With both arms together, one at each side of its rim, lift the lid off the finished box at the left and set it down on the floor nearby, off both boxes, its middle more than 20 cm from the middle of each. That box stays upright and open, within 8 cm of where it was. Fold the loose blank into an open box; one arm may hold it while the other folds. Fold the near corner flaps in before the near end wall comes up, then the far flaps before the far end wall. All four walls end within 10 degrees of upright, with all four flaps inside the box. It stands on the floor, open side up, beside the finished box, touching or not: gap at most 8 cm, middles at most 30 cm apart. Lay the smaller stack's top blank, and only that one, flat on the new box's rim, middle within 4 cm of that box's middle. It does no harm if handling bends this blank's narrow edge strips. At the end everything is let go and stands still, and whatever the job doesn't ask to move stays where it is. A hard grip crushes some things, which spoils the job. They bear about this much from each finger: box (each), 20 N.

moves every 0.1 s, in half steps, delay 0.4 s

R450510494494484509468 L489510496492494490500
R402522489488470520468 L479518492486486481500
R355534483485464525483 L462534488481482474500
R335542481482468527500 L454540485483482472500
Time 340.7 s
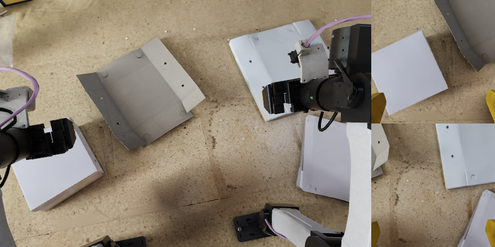C570 R561631320491587548598500519095 L426631295491588546598501518094

R328540482485476524500 L453542480485486474500
R332536484487484522500 L455542479488490477500
R333536489490490520500 L459548482488494477500
R336538492490494518500 L459554482488494477500
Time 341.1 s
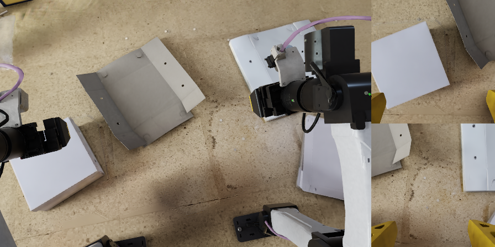C570 R542635317476589539593509537063 L419636293495593537596494528094

R338538496492496519500 L458558483488494477500
R338538496493496517500 L456560483490494478500
R338538496494496517500 L456558485490496480500
R334536495494494517500 L454558487492496480500
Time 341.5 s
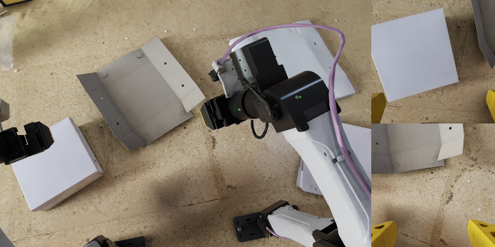C570 R514642313463589529585519549063 L410643290501595530592488537094

R331532497496492518500 L455560489492494480500
R329524500498492520500 L457562489492494480500
R327522498498490522500 L459564490492492480500
R328524494495488524500 L461566490492492478500
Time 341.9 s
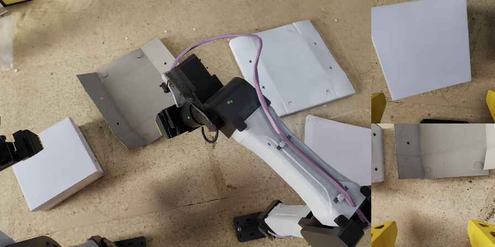C570 R489651309457588520580527554063 L401653287508597523588482544094

R329530490495486524500 L467564491494492480500
R327534486493484523500 L471560490493494482500
R332540484491482523500 L483550494496496487500
R336546483491480523500 L489542496500498490500
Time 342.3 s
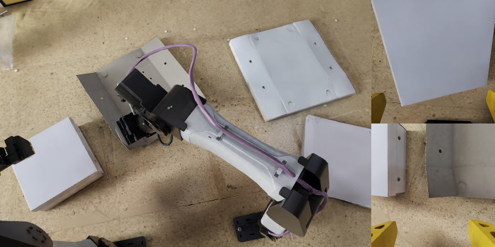C570 R463659308451586514574533558063 L392663285515597518584478550094

R365546483493486517500 L496536497502500492500
R391546484495490513500 L498532498501500494500
R427536485496494509500 L502530500501500494500
R451528490498498508500 L502528500502500492500
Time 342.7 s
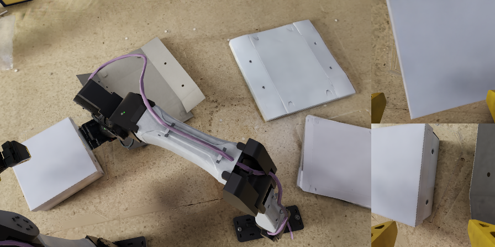C570 R437668306443582506566541563063 L387672284519597515581476553094

R471514494499498506500 L502520498502500492500
R478502498499500506500 L504514499502500492500
R482500496 L509510498502500492500
R484500497 L511508498500500492500
